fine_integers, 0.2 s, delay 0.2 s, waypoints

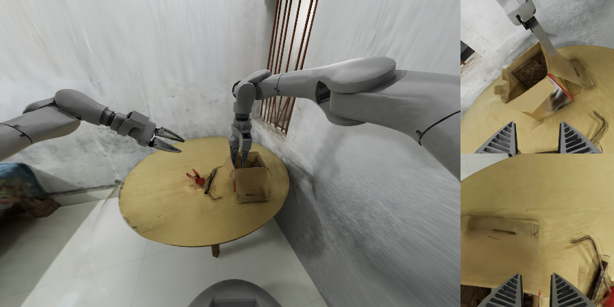R 578 -24 252, 10 2 -99, -17 99 0, 30. L 577 250 360, 32 -76 -57, -80 11 -59, 45. Base. Head 0 30. Camera 41 25 621, 87 -1 -49, -1 -100 0
57831,-2416,25168,-2628,30271,164,2993,57731,25037,36043,14581,-22043,13514,4508,0,0,0,0,5237

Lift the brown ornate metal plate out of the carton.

57839,-2411,25173,-2558,30288,89,2986,57743,25039,36067,14548,-22076,13548,4519,1906,-298,-82,0,5241
